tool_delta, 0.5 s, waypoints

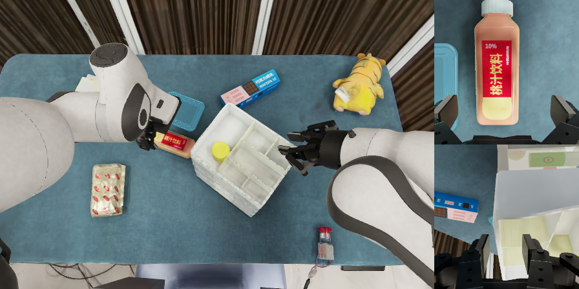R 159 587 221, -52 76 40, -63 -2 -78, 32. L -165 737 312, 10 99 -4, -37 -1 -93, 85. Camera 845, -1 94 35, 100 1 0

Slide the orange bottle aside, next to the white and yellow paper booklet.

R506493518500503497501 L502494511500502501500
